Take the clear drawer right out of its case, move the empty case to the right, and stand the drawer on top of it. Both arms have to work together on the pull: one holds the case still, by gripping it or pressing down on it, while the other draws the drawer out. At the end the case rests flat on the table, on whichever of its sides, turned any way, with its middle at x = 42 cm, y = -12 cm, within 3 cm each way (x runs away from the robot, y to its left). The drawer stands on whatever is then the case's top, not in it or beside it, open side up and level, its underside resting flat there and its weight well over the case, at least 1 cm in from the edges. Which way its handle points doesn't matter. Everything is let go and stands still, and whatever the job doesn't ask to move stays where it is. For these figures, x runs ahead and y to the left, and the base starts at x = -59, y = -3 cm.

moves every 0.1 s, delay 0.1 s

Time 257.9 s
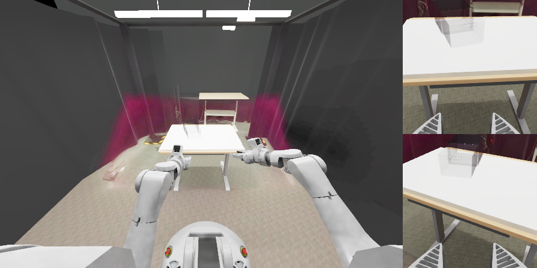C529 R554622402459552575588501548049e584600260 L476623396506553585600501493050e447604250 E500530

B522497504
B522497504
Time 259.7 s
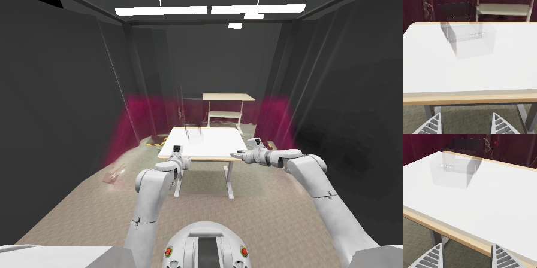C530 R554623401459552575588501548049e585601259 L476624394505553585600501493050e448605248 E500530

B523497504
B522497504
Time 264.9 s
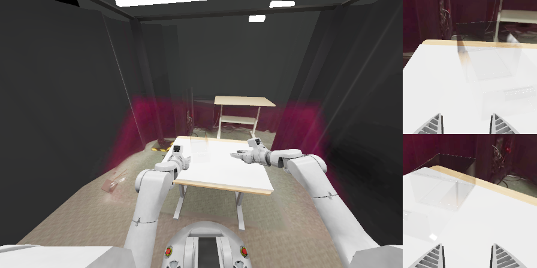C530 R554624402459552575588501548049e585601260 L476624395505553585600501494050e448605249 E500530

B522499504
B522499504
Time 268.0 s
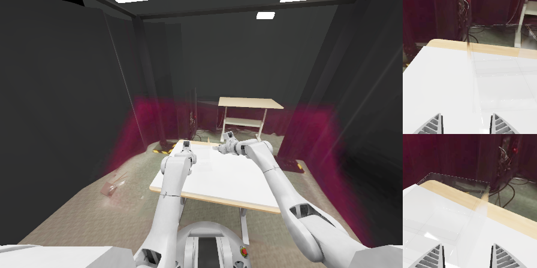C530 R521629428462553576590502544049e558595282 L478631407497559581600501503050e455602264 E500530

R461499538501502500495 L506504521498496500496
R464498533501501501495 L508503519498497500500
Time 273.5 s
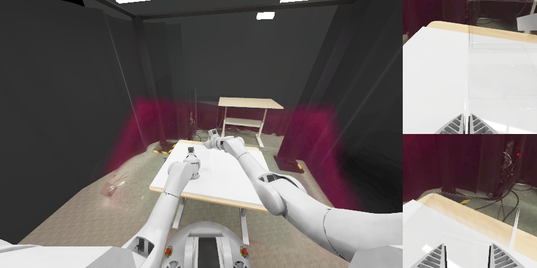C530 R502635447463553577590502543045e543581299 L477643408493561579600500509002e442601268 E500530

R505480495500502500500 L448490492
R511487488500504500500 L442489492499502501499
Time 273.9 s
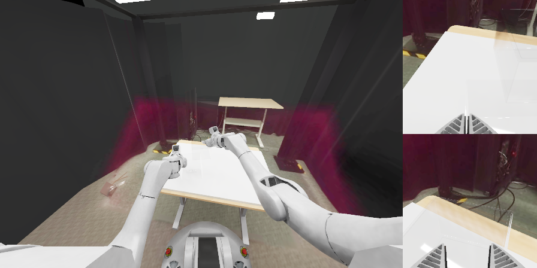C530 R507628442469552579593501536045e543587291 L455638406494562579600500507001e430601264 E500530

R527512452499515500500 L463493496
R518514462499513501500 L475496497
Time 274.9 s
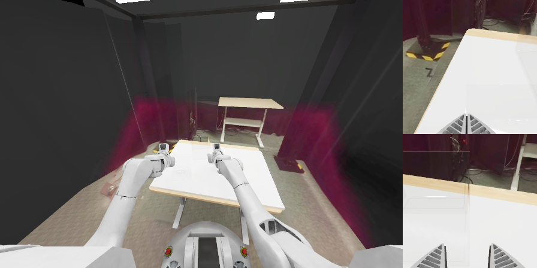C530 R515647425490554584599501510045e535596271 L445636405495562579600501506000e420599262 E500530

R501494503
R501495503
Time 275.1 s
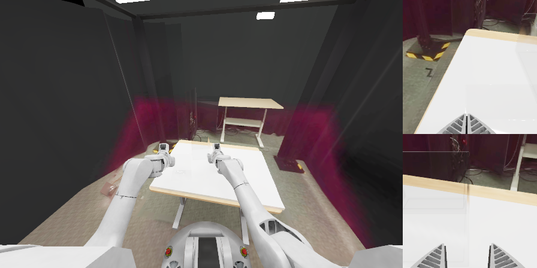C530 R515646425491554584599501510045e535596271 L445636405495562579600501506000e420599262 E500530

R500496502
R500497502
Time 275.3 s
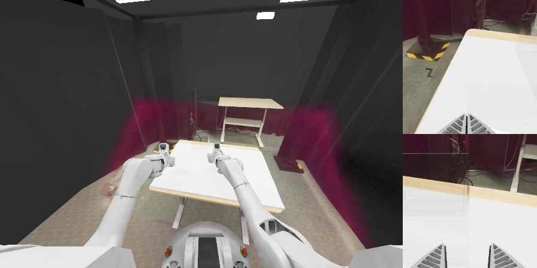C530 R515646426490553584599501510045e535596271 L445636405495562579600501506000e420599262 E500530

R500498501
hold
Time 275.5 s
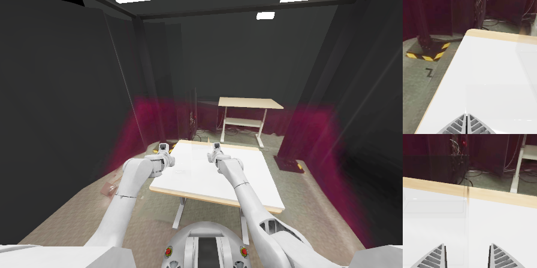C530 R515645426490553584599502510045e535596271 L445636405495562579600501506000e420599262 E500530

hold
hold
L500500500500500500521
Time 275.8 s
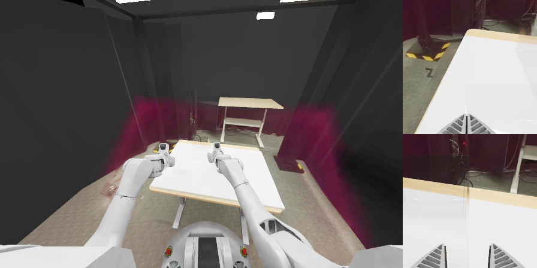C530 R515645426490553584599502510045e535596271 L445636405495562579600501506000e420599262 E500530

L500500500500500500521
L500501500500501500515
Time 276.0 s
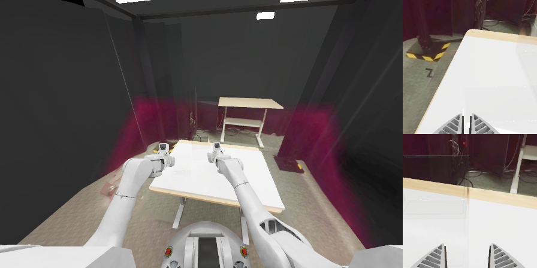C530 R515645426490553584599502510045e535596271 L445636405495561579600501506012e420599262 E500530

hold
hold
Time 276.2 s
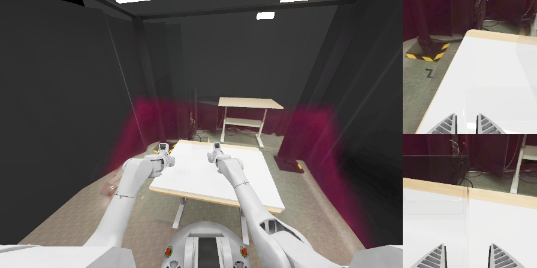C530 R515645426490553584599502510045e535596271 L444636405495561579600502506020e420598262 E500530

hold
hold
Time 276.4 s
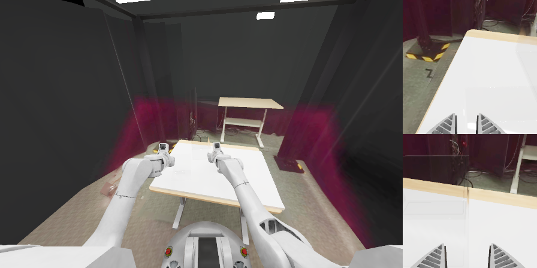C530 R515645426490553584599502510045e535596271 L444636405495561579600502505020e420598262 E500530

L501501500499500499520
L500501500499500500520
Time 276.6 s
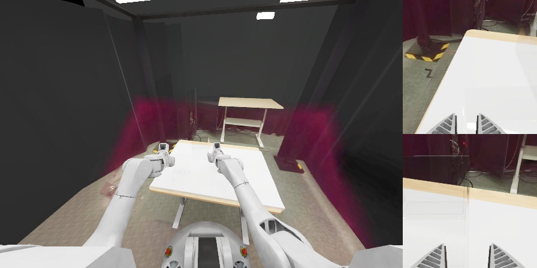C530 R515645426490553584599502510045e535596271 L445636405495562579600501505030e420598262 E500530

L498499500500500500510
hold
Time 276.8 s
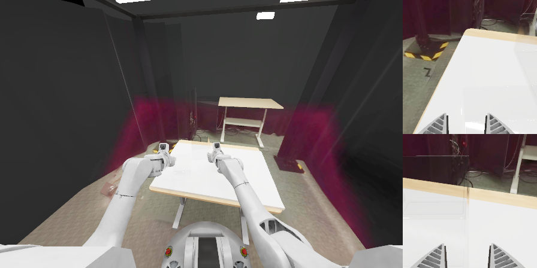C530 R515645426490553584599502510045e535596271 L445636405496562578600501505039e420598262 E500530

hold
hold
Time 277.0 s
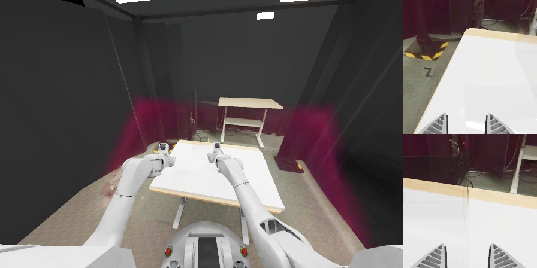C530 R515645426490553584599502510045e535596271 L445636405495562578600501505039e420598262 E500530

hold
L500508500
L500517501
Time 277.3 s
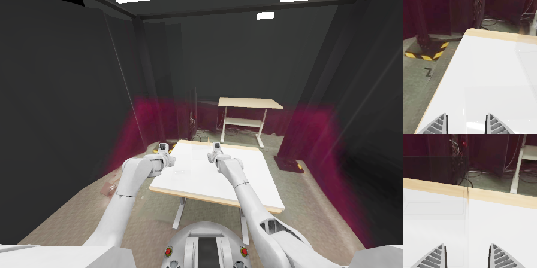C530 R515645426490553584599502510045e535596271 L444636405496562579600501505039e419598262 E500530

L499527501499499501496
L498528501
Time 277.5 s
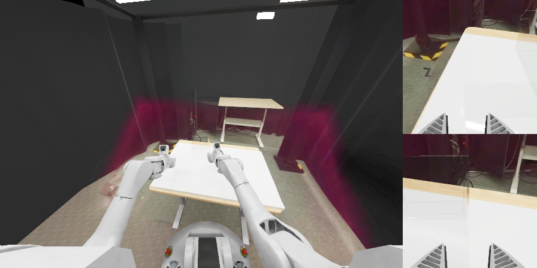C530 R515645426490553584599502510045e535596271 L444640406495562579600501505039e419598261 E500530

L499521500
L498511499500500500489
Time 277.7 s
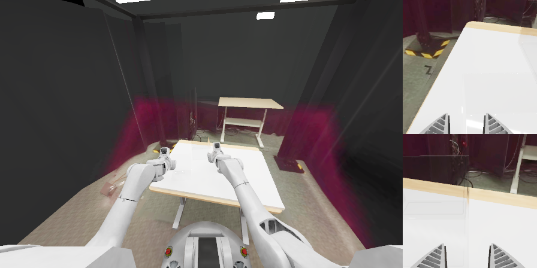C530 R515645426490553584599502510045e535596271 L444645406495562578600501506035e419598261 E500530

L500506499500500500489
L500504499500500500478
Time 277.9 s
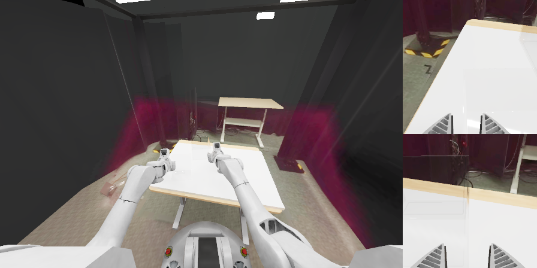C530 R515645426490553584599502510045e535596271 L444646406495562579600501506026e419598261 E500530

L500503499500500500483
L500503499
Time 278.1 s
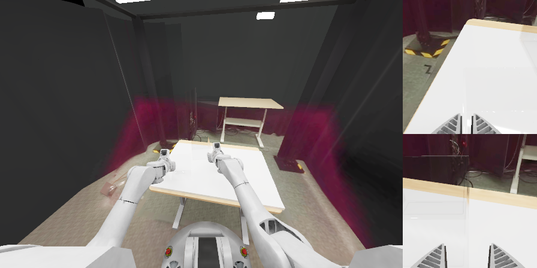C530 R515645426490553584599502510045e535596271 L444646406495562579600501506006e419598260 E500530

L500503499
L500503499
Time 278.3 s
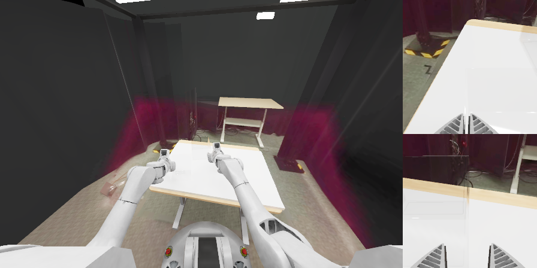C530 R515645426490553584599502510045e535596271 L444646406495561579600500506003e419598260 E500530

L500503499
L500502499499500501496
L500502499
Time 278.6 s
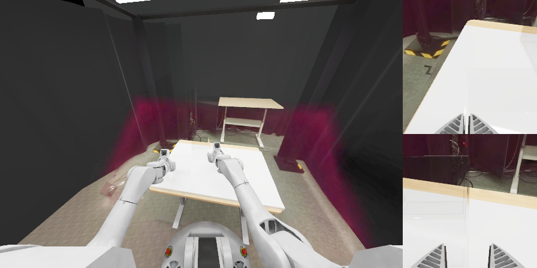C530 R515645426490553584599502510045e535596271 L444646406495561579600501506003e419598260 E500530

L500502499
L500502499
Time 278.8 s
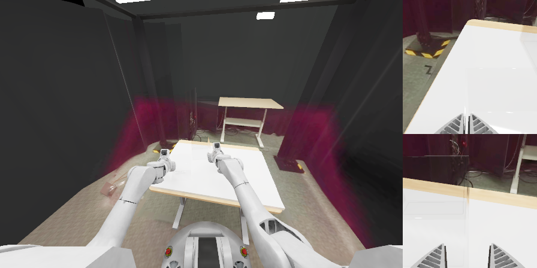C530 R515645426490553584599502510045e535596271 L444646406495561579600501506003e419598260 E500530

L500502499
L500502499
L500502499
L500497499
L500493499
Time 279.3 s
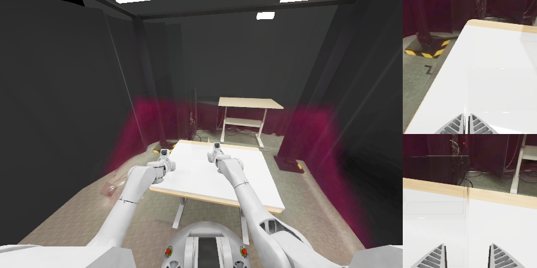C530 R515645426490553584599502510045e535596271 L444646406494562578600501506003e419598261 E500530

L500481500
L500469502
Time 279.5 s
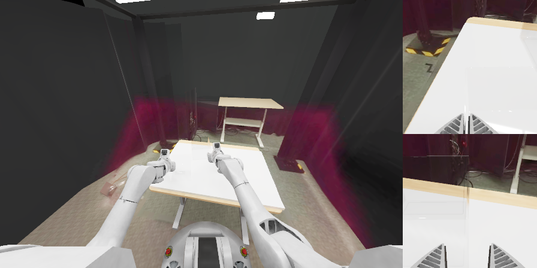C530 R515645426490553584599502510045e535596271 L444646405494563578600502506003e419598261 E500530

L501475504
L502487503e496498502
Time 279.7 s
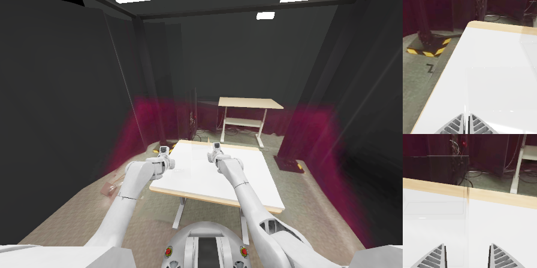C530 R515645426490553584599502510045e535596271 L444641405494563578600502506003e419598262 E500530

L501494502e496498500
L499493504
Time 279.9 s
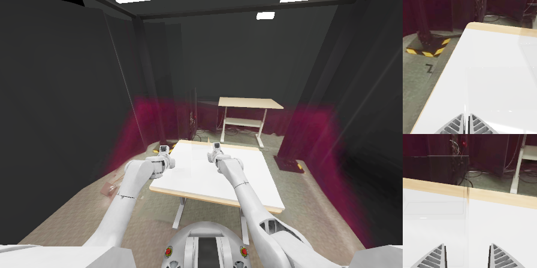C530 R515645426490553584599502510045e535596271 L444640405494563577600502506003e419598262 E500530

L500493504
L500494503
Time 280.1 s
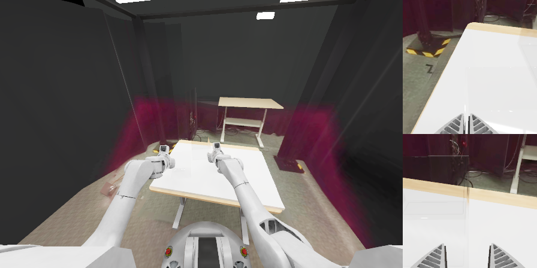C530 R515645426490553584599502510045e535596271 L444640405494563578600502506003e419598262 E500530

L500495502
L500497501
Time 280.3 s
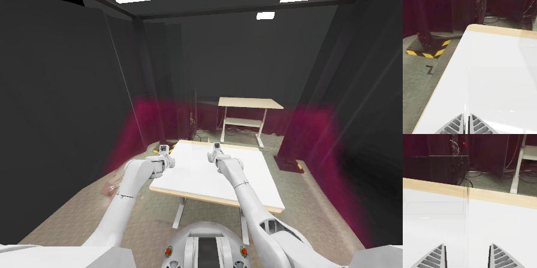C530 R515645426490553584599502510045e535596271 L444639406494562578600502506003e419598263 E500530

L500498501
hold
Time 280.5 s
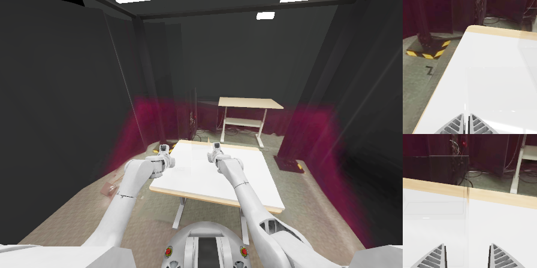C530 R515645426490553584599502510045e535596271 L444639406494562578600502506003e419598263 E500530

hold
hold
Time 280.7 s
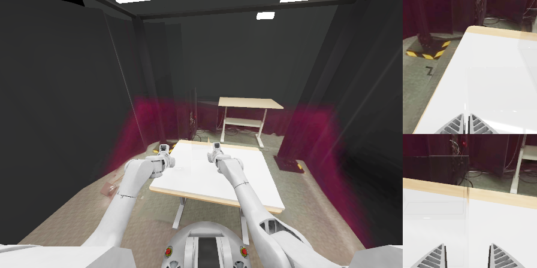C530 R515645426490553584599502510045e535595272 L444639406494562578600502506003e419598263 E500530

hold
R499504510
R498508520
R497509530500500500494
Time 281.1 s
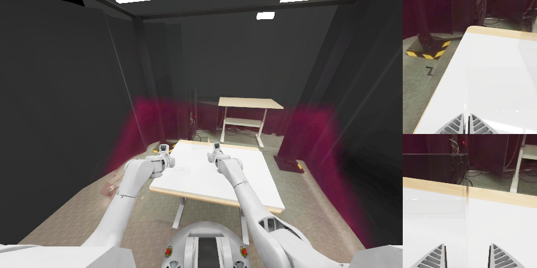C530 R516647428491553584599501510045e535594274 L444639406494562578600502506003e419598263 E500530

R495509535500500500494
R495506531501500500492
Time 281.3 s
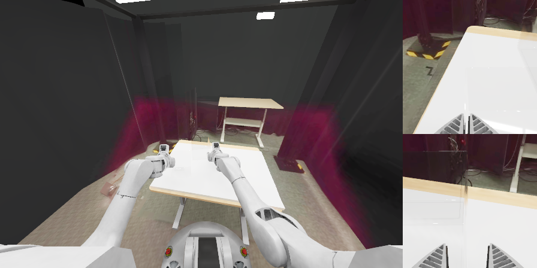C530 R515650434491554584600501510040e534591280 L444639406494562578600502506003e419598263 E500530

R495502525501500500495e504485527 Le492497500
R497500513500499500480e505492516 Le492497500
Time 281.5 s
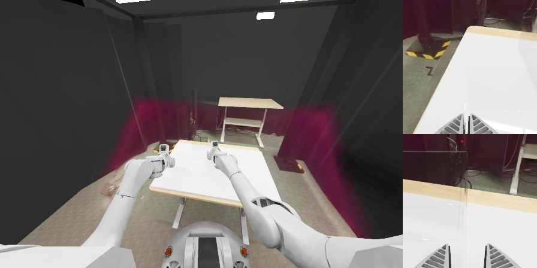C530 R514652439491553584600502509035e534588286 L444639406494562578600501506003e418598263 E500530

R505497507501500499482 L498501500
R502499502500500500494 L500502499
